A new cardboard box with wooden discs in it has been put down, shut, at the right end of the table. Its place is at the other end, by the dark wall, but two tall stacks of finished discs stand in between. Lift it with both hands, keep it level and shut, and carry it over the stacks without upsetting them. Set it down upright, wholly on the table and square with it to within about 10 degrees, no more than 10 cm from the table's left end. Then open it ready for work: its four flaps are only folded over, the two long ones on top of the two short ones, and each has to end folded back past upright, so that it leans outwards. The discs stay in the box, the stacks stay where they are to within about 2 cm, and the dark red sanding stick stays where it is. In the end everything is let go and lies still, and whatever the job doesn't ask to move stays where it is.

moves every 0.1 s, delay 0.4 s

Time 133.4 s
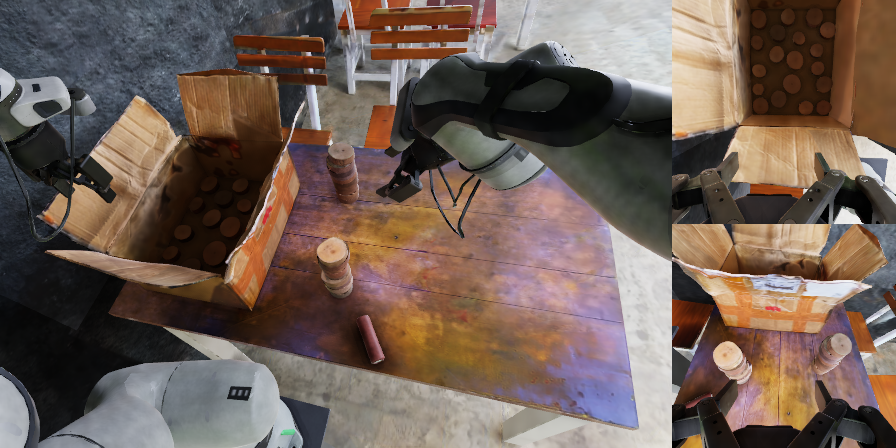C555 R499641373437574526524487596087e565551249 L369622357500600501597501478087e419554246

L499497499
L498499499
L498501499
L498501498
L499501498
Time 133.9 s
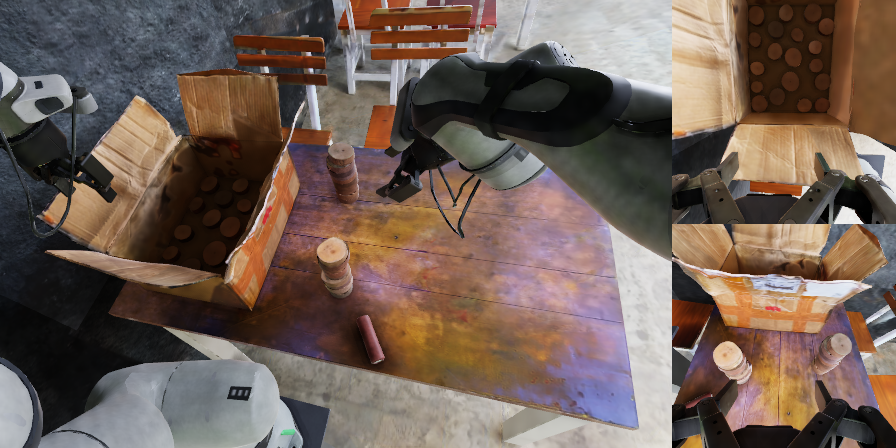C555 R499641373437574526524487596087e565551249 L370622357500600499597500477087e419554248

hold
hold
hold
hold
hold
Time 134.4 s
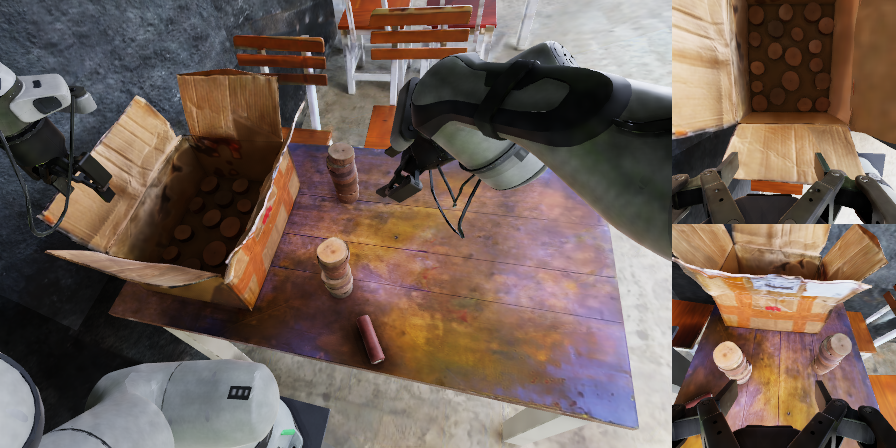C555 R499641373437574526524487596087e565551249 L369621357500600498597500477087e419554248

hold
hold
hold
hold
hold
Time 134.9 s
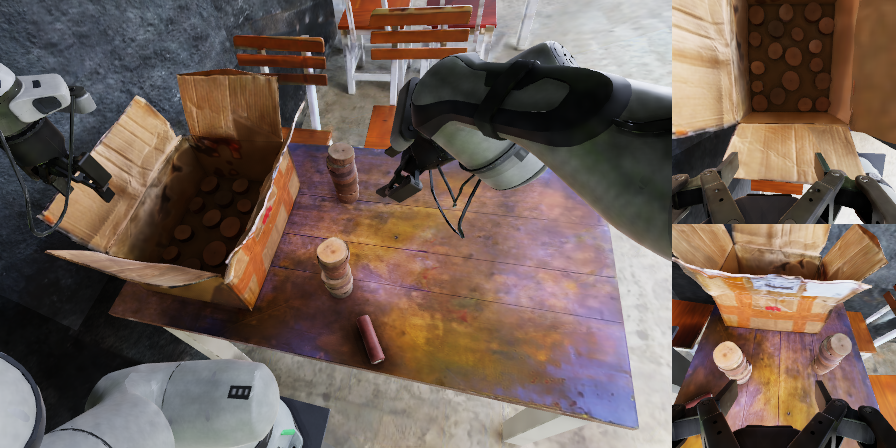C555 R499641373437574526524487596087e565551249 L369621357500600498597500477087e419554248

hold
hold
hold
hold
hold
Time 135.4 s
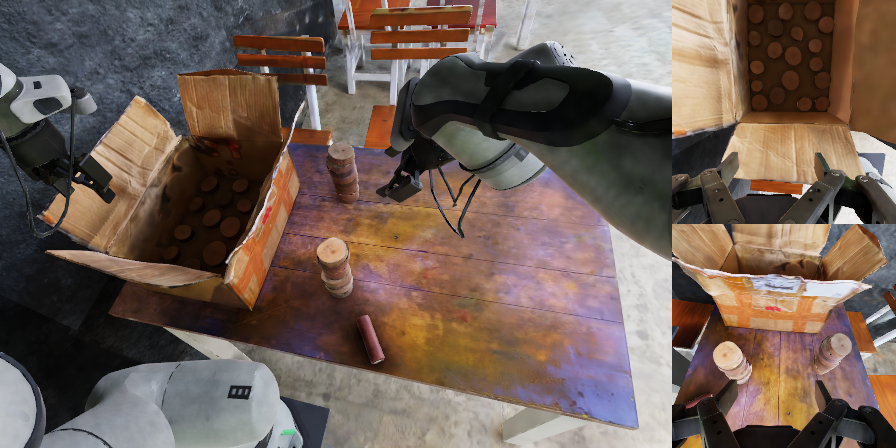C555 R499641373437574526524487596087e565551249 L369622357500600498597500477087e419554248

done
